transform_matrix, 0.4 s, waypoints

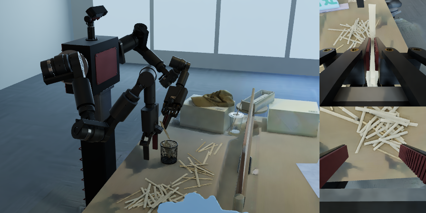R 446 -434 181, 0 2 -100, -1 -100 -2, 86. L 423 -199 218, -7 -78 -62, -100 9 0, 6. Camera 943 -1675 885, -32 88 -34, 94 35 0
right matrix: 1.000 -0.011 0.002 0.446 -0.011 -1.000 0.022 -0.434 0.002 -0.022 -1.000 0.181; gripper: 0.086
left matrix: -0.055 -0.996 -0.072 0.423 -0.616 0.091 -0.783 -0.199 0.786 0.001 -0.618 0.218; gripper: 0.006

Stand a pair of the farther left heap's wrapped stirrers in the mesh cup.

right matrix: 1.000 -0.012 0.003 0.446 -0.012 -1.000 0.021 -0.434 0.002 -0.021 -1.000 0.181
left matrix: -0.056 -0.996 -0.067 0.424 -0.584 0.087 -0.807 -0.195 0.810 -0.006 -0.586 0.197; gripper: 0.000
